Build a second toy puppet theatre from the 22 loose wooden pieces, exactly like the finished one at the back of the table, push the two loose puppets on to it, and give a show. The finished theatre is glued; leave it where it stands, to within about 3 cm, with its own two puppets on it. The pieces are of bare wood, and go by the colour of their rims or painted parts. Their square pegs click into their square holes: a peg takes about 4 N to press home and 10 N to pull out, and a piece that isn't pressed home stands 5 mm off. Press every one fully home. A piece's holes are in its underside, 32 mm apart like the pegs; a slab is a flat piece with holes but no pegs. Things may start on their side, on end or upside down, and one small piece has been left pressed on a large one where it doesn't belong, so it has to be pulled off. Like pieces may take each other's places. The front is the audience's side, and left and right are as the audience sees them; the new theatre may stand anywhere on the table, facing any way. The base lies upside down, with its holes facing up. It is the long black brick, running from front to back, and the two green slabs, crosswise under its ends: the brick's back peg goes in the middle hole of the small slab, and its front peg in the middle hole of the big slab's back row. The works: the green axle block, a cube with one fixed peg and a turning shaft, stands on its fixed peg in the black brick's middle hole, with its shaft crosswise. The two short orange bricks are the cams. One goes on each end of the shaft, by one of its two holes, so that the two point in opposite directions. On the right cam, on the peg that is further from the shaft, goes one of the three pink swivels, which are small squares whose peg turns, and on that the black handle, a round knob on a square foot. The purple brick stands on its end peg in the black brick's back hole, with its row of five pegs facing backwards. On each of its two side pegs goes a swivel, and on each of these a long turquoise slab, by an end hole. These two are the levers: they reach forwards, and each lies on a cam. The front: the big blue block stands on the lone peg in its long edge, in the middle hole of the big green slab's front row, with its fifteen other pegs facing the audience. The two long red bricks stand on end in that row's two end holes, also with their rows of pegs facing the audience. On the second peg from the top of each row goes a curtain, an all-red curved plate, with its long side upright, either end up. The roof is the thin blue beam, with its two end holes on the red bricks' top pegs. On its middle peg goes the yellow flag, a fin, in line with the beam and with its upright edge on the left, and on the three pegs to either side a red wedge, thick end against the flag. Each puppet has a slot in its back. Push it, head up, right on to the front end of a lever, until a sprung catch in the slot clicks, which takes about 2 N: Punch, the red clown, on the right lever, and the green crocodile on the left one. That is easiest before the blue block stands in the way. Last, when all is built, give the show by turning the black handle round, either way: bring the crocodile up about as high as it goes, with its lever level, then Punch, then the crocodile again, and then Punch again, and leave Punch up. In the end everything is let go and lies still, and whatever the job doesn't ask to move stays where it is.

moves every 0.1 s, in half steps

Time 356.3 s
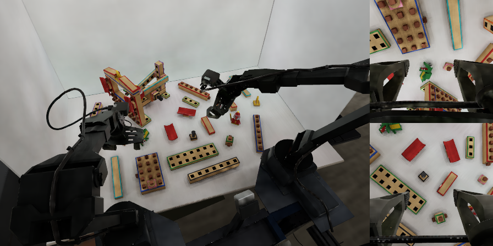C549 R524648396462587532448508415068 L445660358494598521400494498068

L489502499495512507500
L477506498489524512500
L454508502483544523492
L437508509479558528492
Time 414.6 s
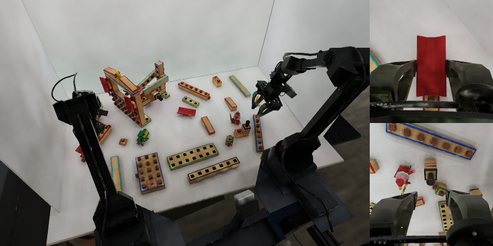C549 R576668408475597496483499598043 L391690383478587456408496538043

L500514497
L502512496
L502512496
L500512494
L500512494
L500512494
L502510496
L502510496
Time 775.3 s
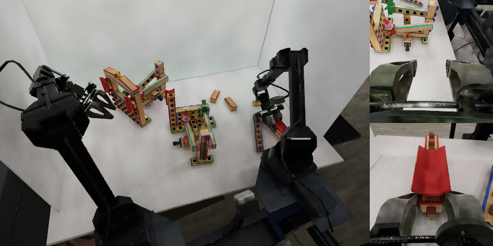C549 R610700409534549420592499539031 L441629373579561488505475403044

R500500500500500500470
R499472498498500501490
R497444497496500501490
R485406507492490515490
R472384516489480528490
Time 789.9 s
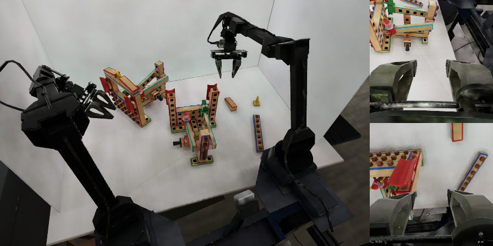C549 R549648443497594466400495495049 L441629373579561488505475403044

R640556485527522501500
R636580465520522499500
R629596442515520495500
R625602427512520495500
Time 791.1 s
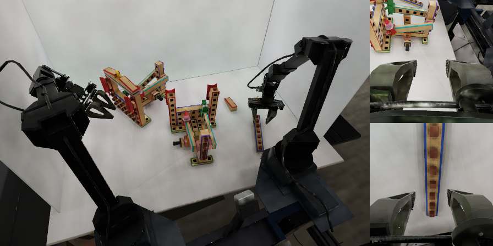C549 R587689413495597478401498513049 L441629373579561488505475403044

R505516488494502500500
R504512489
R504512489
R504512489
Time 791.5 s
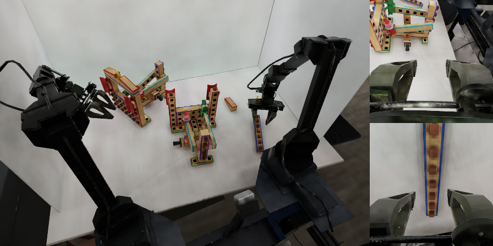C549 R587690412495597477401498513049 L441629373579561488505475403044

R505508493
R505504496
R503502497
hold
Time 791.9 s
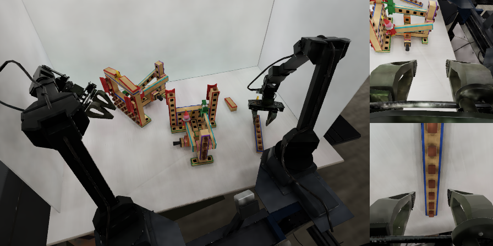C549 R587691411495597475401499513049 L441629373579561488505475403044

hold
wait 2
R501516502503500500500
R500534503504500499500
R500546497
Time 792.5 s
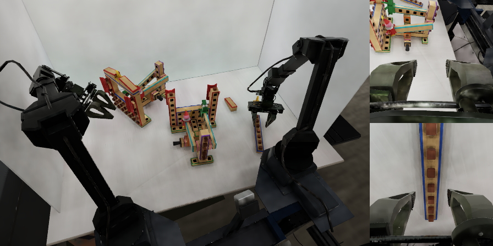C549 R587695412496597477401499514049 L441629373579561488505475403044

R497550490
R497546481498498501500
R495540478496498501500
R495524485
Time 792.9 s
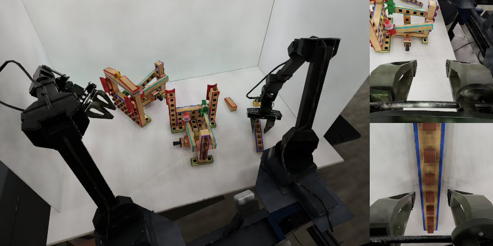C549 R587703409496597476401499514049 L441629373579561488505475403044

R496510493
R497502497
R496500498
R496500498
hold
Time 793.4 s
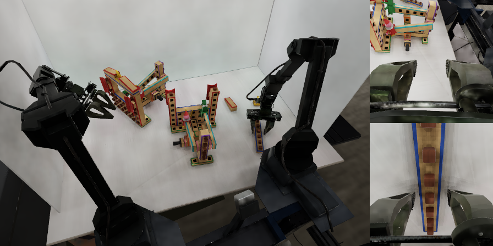C549 R587703409496597475401499514049 L441629373579561488505475403044

R497500500500500500460
R497500500500500500460
R498500501500500500465
R498500501500500500470
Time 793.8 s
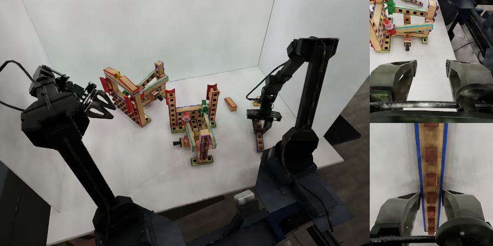C549 R587703408495597475401499514031 L441629373579561488505475403044

R499500498500500500470
R500500500500500500470
R498474491496500501490
R495448485492500499490
R482404489495510497490
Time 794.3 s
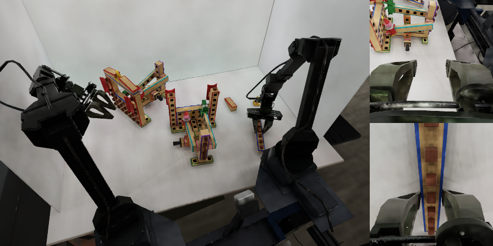C549 R586698406495596472401499515031 L441629373579561488505475403044

R470376499499520493490
R446360507505536490490
R428356512509548489490
R413354522515554490490
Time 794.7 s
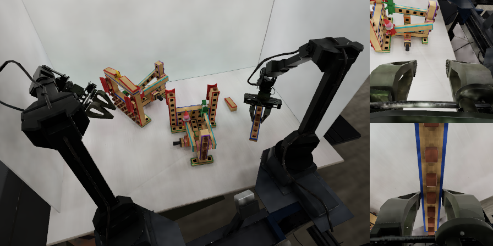C549 R577675406495596474408505539031 L441629373579561488505475403044

R406358523515556493490
R397366528515556495490
R388372536517558498490
R376388552515558503490
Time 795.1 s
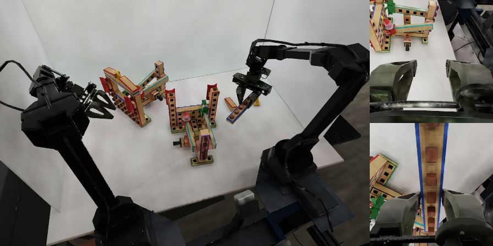C549 R558654409490598483430505571031 L441629373579561488505475403044

R365400564514556504490
R356422571511554506490
R347440574509554508490
R340460569506552510490
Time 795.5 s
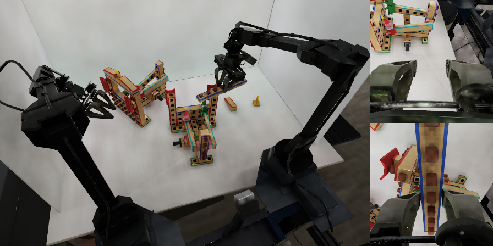C549 R533642418483598492460500591031 L441629373579561488505475403044

R336472564505548512490
R360494552503538513490
R383508542505530512490
R434524528504518507490
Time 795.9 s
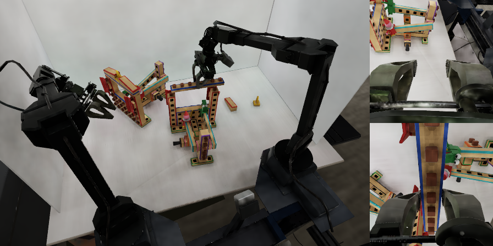C549 R511644425476597496482499598031 L441629373579561488505475403044

R472532514503506503490
R494518508
R501508507
R501496507
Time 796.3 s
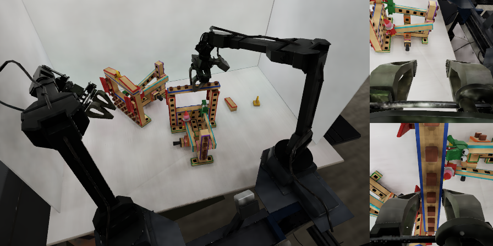C549 R508648425476597497483499599031 L441629373579561488505475403044

R501494507
R501494507
R500494506
R501494507
R500494506
R500494506
R500494503
R500494503
R500494503
R500494503
R498496501
R500496503
R498496501
R501496502
hold
R498498501501500504490
R495496504502502509490
R500500500501502507490
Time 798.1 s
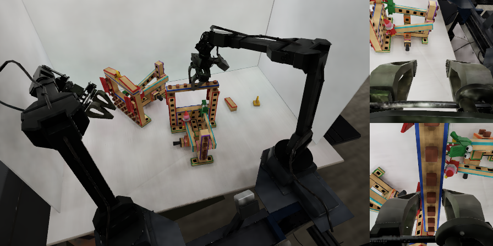C549 R507646426473596499483497598031 L441629373579561488505475403044

R505508496
R508510493
R506510495
R506506495
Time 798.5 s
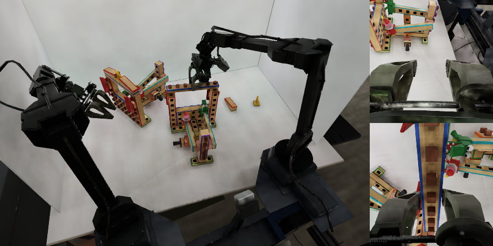C549 R507647426472596499483496599031 L441629373579561488505475403044

R506508495
R506508495
R506506495
R506504498
R503502500
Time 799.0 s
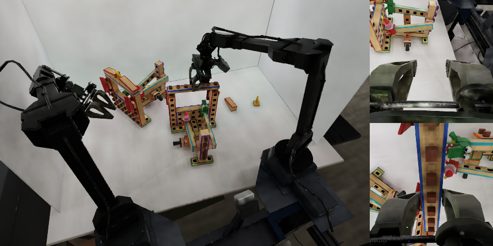C549 R508647426472596498483497599031 L441629373579561488505475403044

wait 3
R499504498
R496506495500500497490
R496506498
R497506497
R497504500498500501490
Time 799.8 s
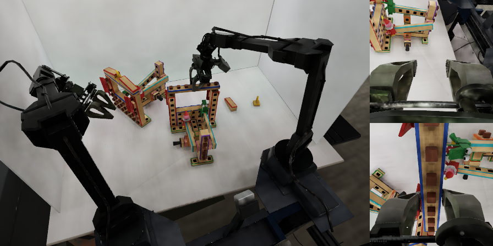C549 R508648426472596498484497599031 L441629373579561488505475403044

R496506498
R496506498
R499506498
R499508498498500501490
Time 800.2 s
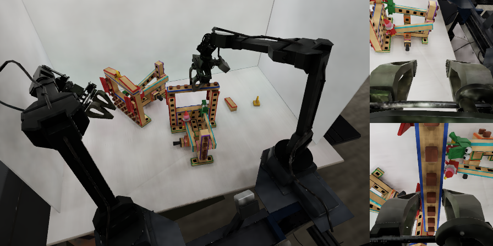C549 R508648426472596498484497599031 L441629373579561488505475403044

R499508498
R500506500
R499504498500500503490
R497506497
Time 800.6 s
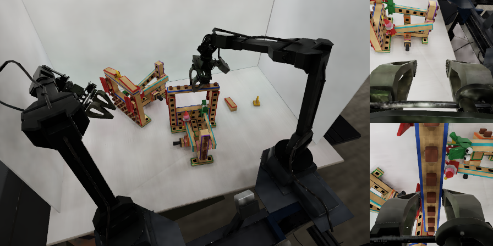C549 R508649426471596498484497599031 L441629373579561488505475403044

R496502495498498501490
R496500495
R496502495499500498490
R496502498
R497502500
R496502498500500497490
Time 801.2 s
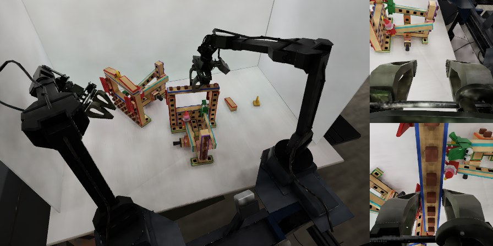C549 R508649426471596498484498599031 L441629373579561488505475403044

R496502498
hold
hold
R497500500500500497490
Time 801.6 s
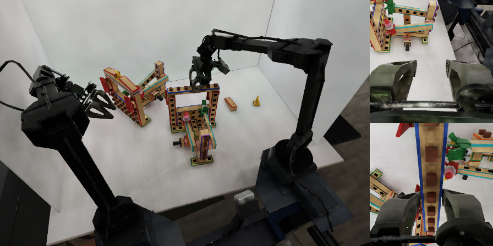C549 R508649426472596498484498599031 L441629373579561488505475403044

R497500500
hold
R496500498500498497490
R497502500
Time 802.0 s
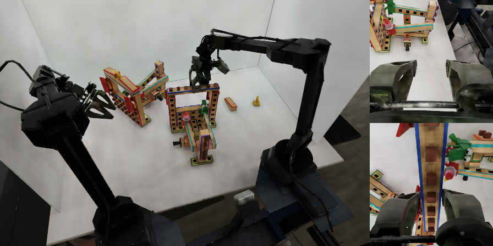C549 R508650426473596498484498599031 L441629373579561488505475403044

hold
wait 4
R500506497
R500514497
R503520495500498497490
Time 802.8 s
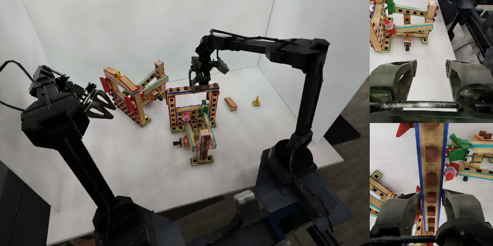C549 R508650426474597498484498599031 L441629373579561488505475403044

R508524493
R508528493496498495490
R511532491496498495490
R512536490495498494490
